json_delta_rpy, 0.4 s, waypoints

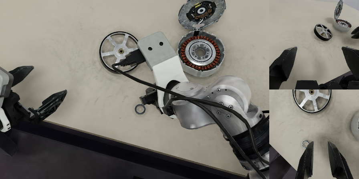R 332 21 51, 48 32 -82, 55 -83 0, 27. L 309 218 88, 77 -56 -30, -54 -83 16, 82. Camera 54 32 681, 40 4 -92, 11 -99 0

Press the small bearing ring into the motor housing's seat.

{"right": {"position": {"x": -29.6, "y": 16.0, "z": -16.8}, "rotation": {"roll": 0.0, "pitch": 0.3, "yaw": 4.5}, "grip": 0.42}, "left": {"position": {"x": 0.0, "y": 0.2, "z": 0.1}, "rotation": {"roll": 0.0, "pitch": -0.1, "yaw": 0.0}}}
